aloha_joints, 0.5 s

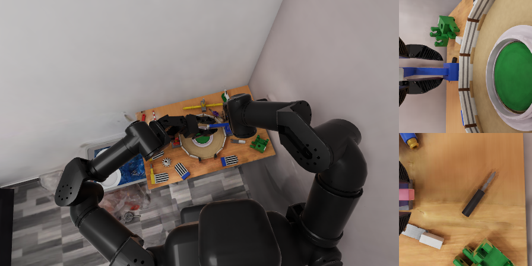R joints 37 -177 -27 -104 95 -29 -37, 440 -150 70, 0 -13 -99, -100 -6 1, 31. L joints -81 48 -77 -113 -111 -34 28, 435 -42 141, 6 -86 -50, 100 7 0, 30. Camera 163 52 908, 31 -4 -95, -15 -99 -1
[-1.416, 0.845, -1.343, -1.969, -1.941, -0.591, 0.497, 0.32, 0.641, -3.087, -0.473, -1.816, 1.650, -0.514, -0.652, 0.33]

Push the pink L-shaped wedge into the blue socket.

[-1.715, 1.031, -1.640, -1.992, -1.883, -0.442, 0.639, 0.33, 0.641, -3.087, -0.473, -1.816, 1.650, -0.514, -0.652, 0.33]
